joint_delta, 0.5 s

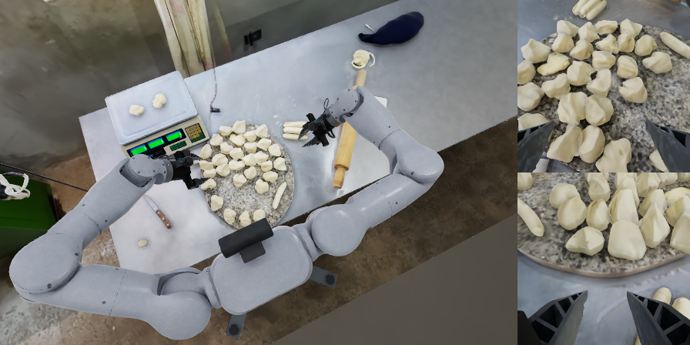R joints 5 -4 -24 -85 41 -12 75, 332 -339 99, 1 64 -77, 100 -2 0, 34. L joints 143 45 -122 -108 -76 4 -36, 375 60 145, 2 -66 -75, -100 -2 -1, 81. Camera 42 -20 1044, 25 -11 -96, -42 -91 -1

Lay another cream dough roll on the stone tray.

R480451494667574525464501 L543591451405612412464502
